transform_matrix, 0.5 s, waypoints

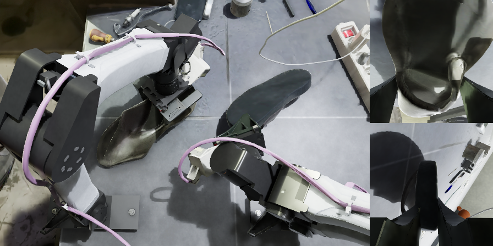R 199 -114 71, 77 20 -60, 55 27 79, 15. L 245 90 34, -3 3 -100, -74 -67 0, 81. Camera 1 -3 714, 29 4 -96, 1 -100 -4
right matrix: -0.318 0.546 0.775 0.199 0.943 0.269 0.198 -0.114 -0.101 0.793 -0.600 0.071; gripper: 0.015
left matrix: 0.672 -0.740 -0.031 0.245 -0.739 -0.673 0.028 0.090 -0.042 0.004 -0.999 0.034; gripper: 0.081

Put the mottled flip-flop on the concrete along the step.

right matrix: -0.318 0.536 0.782 0.200 0.944 0.257 0.208 -0.113 -0.090 0.804 -0.587 0.088; gripper: 0.000
left matrix: 0.662 -0.750 -0.019 0.249 -0.749 -0.662 0.018 0.087 -0.026 0.002 -1.000 0.053; gripper: 0.070
